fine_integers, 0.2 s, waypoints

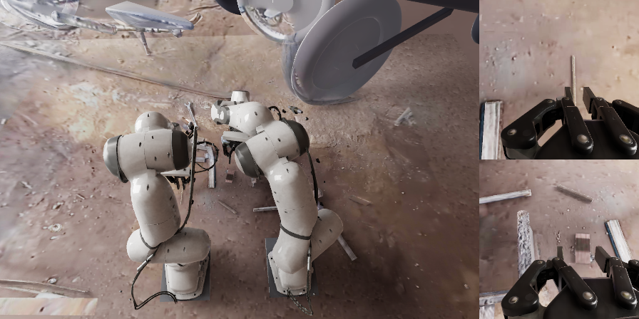R 433 -1 98, -61 9 -79, 17 99 -2, 55. L 340 269 37, -44 1 -90, 6 100 -1, 24. Camera -164 11 1269, 46 -2 -89, -4 -100 1
43343,-137,9824,-2191,-24654,-506,5475,34023,26925,3746,-865,-26858,7,2444

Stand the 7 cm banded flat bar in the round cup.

43013,1381,7969,-2719,-24774,-835,5468,34040,26929,3722,-862,-26858,1,2381
